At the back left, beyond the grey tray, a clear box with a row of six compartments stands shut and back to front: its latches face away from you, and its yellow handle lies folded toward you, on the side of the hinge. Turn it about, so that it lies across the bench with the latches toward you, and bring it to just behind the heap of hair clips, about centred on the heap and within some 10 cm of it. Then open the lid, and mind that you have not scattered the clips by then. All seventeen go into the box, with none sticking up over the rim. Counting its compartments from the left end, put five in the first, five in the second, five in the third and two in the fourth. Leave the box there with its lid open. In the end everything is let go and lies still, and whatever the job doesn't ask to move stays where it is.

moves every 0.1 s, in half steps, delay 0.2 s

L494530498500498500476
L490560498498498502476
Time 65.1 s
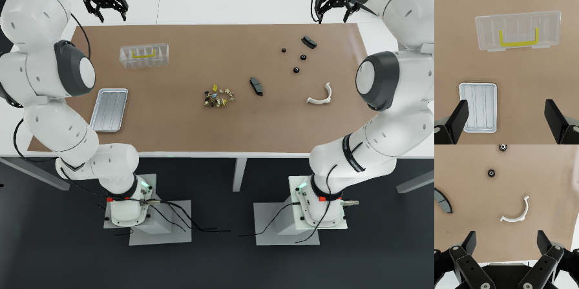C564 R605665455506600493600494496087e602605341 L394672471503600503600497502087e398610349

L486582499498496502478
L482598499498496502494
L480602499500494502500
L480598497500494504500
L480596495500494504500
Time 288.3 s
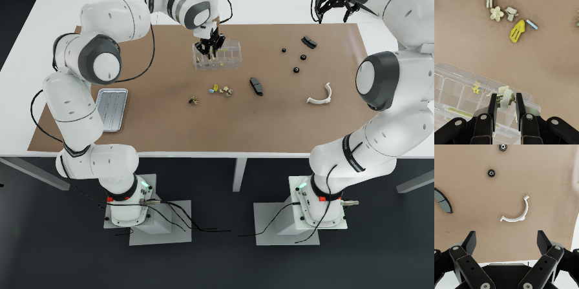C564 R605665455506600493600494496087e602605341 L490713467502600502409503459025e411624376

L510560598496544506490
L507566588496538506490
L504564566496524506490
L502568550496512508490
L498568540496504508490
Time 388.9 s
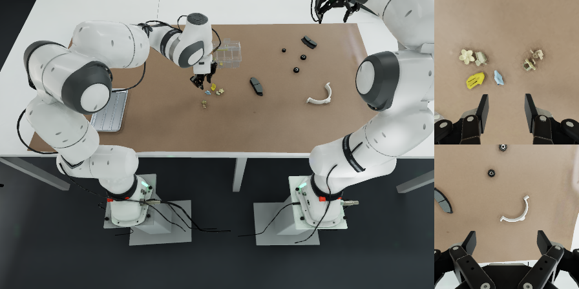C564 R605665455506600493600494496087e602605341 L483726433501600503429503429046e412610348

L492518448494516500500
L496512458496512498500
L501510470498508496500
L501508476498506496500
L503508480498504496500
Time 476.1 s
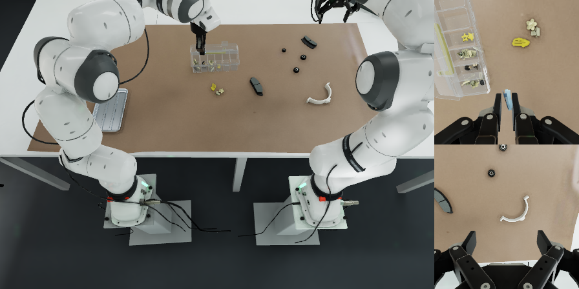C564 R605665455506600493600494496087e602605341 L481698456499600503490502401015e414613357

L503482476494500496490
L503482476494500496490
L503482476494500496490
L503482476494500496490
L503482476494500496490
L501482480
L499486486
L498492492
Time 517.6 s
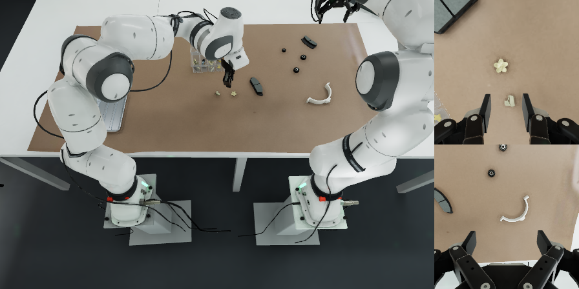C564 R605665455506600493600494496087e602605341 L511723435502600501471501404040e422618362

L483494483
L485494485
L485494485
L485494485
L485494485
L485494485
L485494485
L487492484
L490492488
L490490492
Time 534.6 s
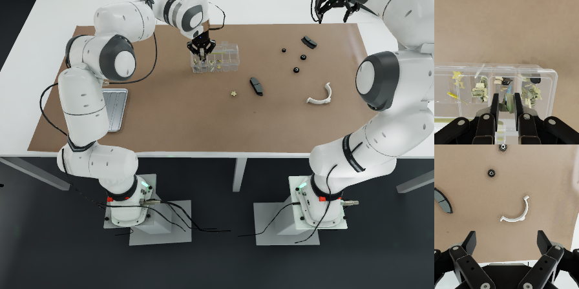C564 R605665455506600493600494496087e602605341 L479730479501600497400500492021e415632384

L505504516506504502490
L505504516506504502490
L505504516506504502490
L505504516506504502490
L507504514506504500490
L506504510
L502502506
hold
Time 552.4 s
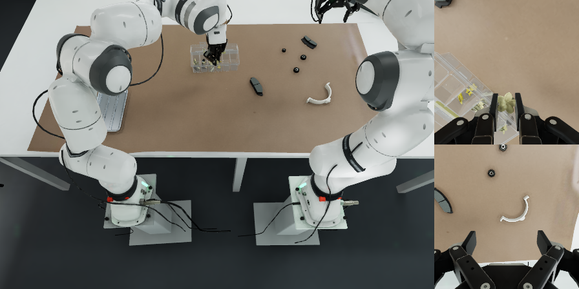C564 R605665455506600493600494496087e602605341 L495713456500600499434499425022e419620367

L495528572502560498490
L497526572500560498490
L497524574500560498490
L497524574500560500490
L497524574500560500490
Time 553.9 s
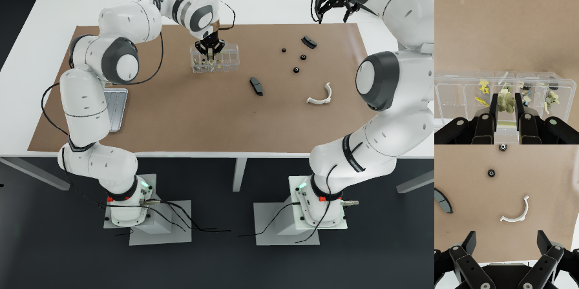C564 R605665455506600493600494496087e602605341 L488725474499600499400499492022e419630381

L505532530
L505530528
L505524528
L503518526
L503514526
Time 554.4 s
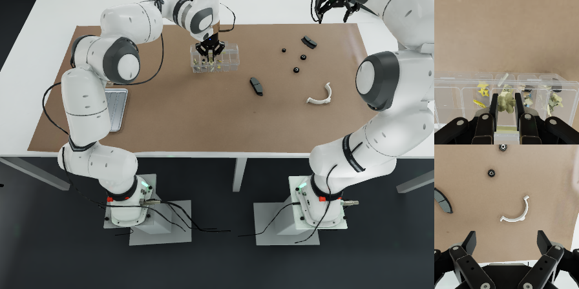C564 R605665455506600493600494496087e602605341 L489728475499600499400499493022e419631382

L503514526
L503514526
L503514526
L503514526
L503514526
L505512524
L505508520
L504504512
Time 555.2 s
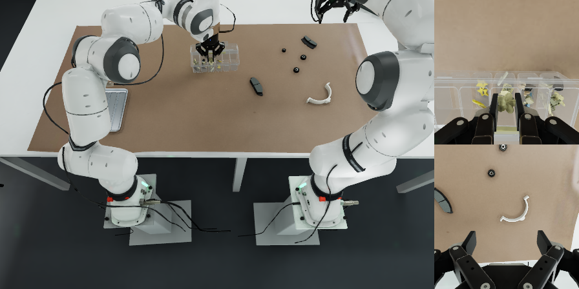C564 R605665455506600493600494496087e602605341 L488730476499600500400499494022e419632383

L502500506
L502496504
L500496502
L500496502
hold
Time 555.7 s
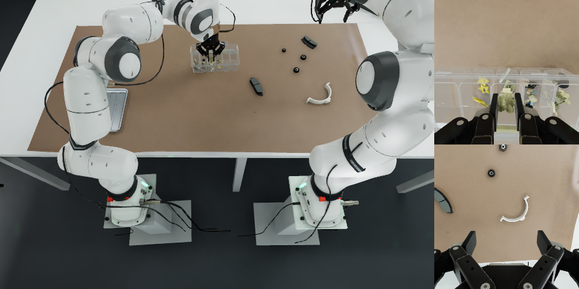C564 R605665455506600493600494496087e602605341 L489731478500600500400500494022e418634385

hold
L500498502500502500514
L500498502500502500507
L500498500500502500507
hold
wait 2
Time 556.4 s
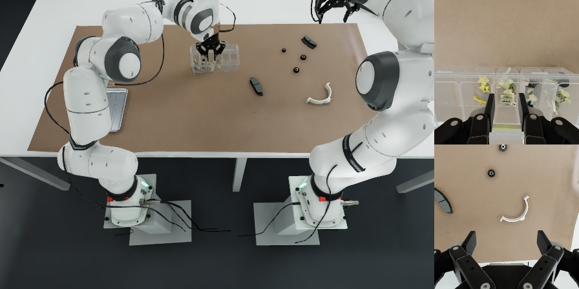C564 R605665455506600493600494496087e602605341 L489731478500600500400500494030e418634385

hold
hold
hold
hold
hold
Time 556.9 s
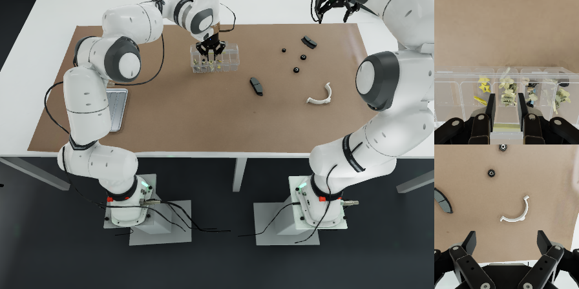C564 R605665455506600493600494496087e602605341 L489730478500600500400500494029e418634385

hold
L500482500
L498462500
L499456484498484500540
L497458464498466500540
L496460446498452502540
L495462430498444502540
L493462420496442502532
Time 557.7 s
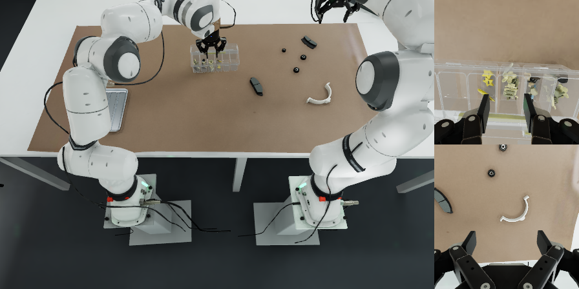C564 R605665455506600493600494496087e602605341 L490727478501600501401501487050e418633384

L491462414496440502519
L489462416498438500507
L489464416498438500500
L487464420500438500500
L487466422500438500500
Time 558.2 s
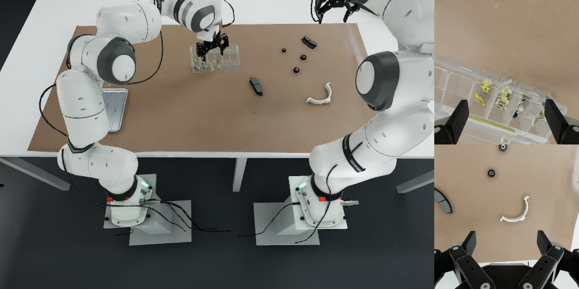C564 R605665455506600493600494496087e602605341 L492722469500600500411500455087e418627378

L487466424502438500500
L487468426502438500500
L489468426502438500500
L489466426502438500500
L489466426502438498500
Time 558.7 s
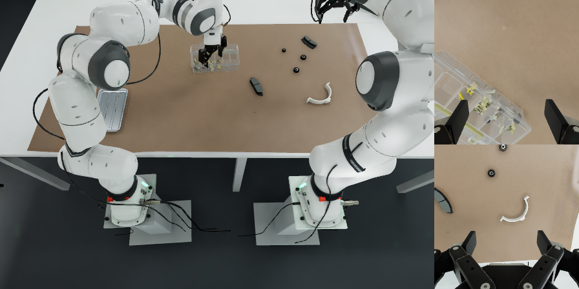C564 R605665455506600493600494496087e602605341 L492717459500600499432499427087e417621370

L487466428502438498500
L485466429502436498500
L485468429502436498500
L487468430502440498500
L488472434502446498500
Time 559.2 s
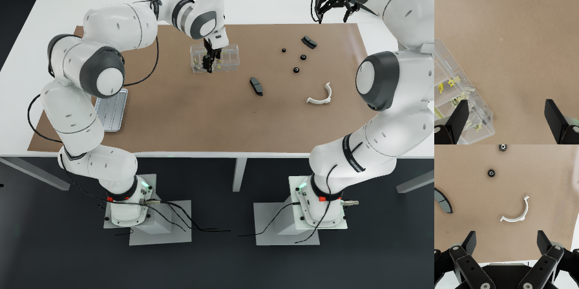C564 R605665455506600493600494496087e602605341 L493713449499600499462499408087e416616362

L488474442502454498500
L486480454502466498500
L487482460502470496500
L487484462500472496500
L489484462500472496500
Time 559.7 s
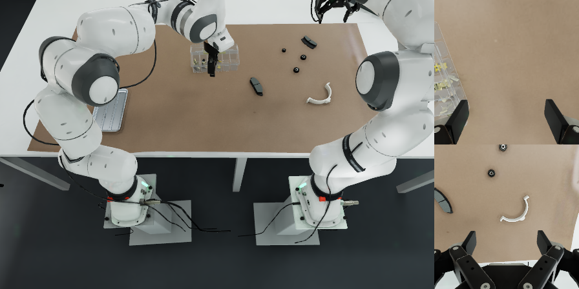C564 R605665455506600493600494496087e602605341 L493709441499600500486500401087e416613355

L489484462500472496500
L488482460500472496500
L488482460502474498500
L489484466502480498500
L489486470500486498500
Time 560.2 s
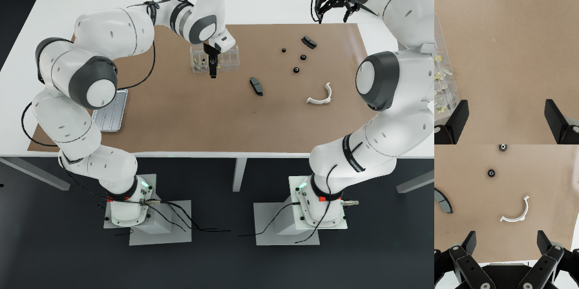C564 R605665455506600493600494496087e602605341 L493708439499600499498499400087e415612353

L487490474500488496500
L487490476500490496500
L487492476500490496500
L489490478500490496500
L489490478500490496500
L489488478500490496500
L489488478500490496500
L489488478500490496500
L489488478500490496500
L489488478500490496500
L489490480502492498500
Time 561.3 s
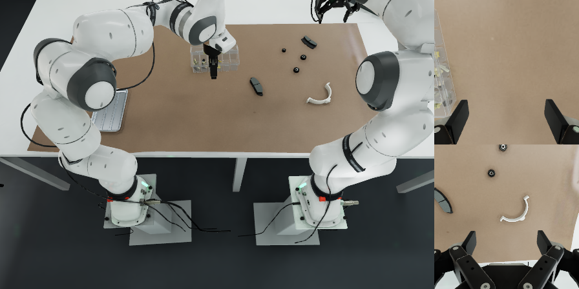C564 R605665455506600493600494496087e602605341 L493708437499600499502499400087e415612351

L491492486
L498496492
hold
L504502500
L504504502
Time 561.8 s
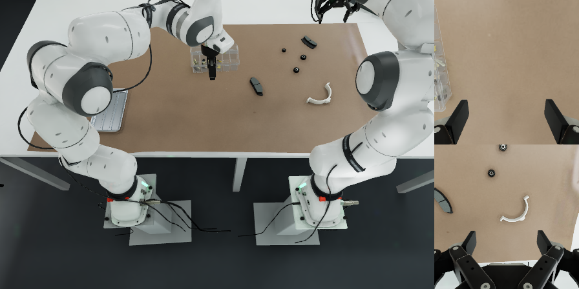C564 R605665455506600493600494496087e602605341 L491706435500600500506500400087e414610348

L504504502
L504502502
L506502500
L506502500
L504502500
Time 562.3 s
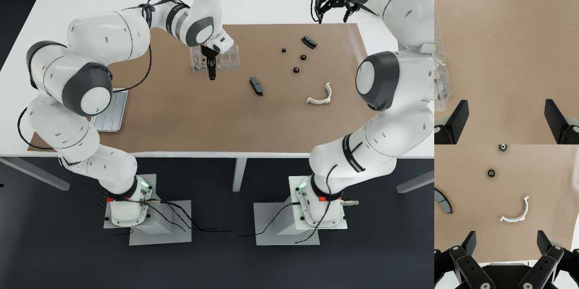C564 R605665455506600493600494496087e602605341 L491706435500600500506500400087e414610347

L504502500
L504502502
L504502502
L504502502
L504502500
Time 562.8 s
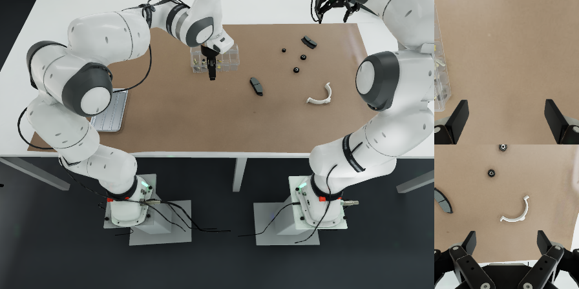C564 R605665455506600493600494496087e602605341 L491706435500600500506500400087e414610347

L504502500
L504502500
hold
hold
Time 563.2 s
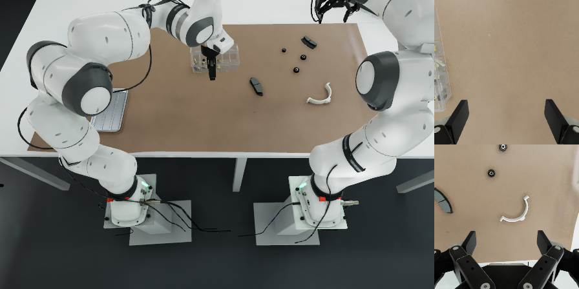C564 R605665455506600493600494496087e602605341 L491706435500600500506500400087e414610347

done
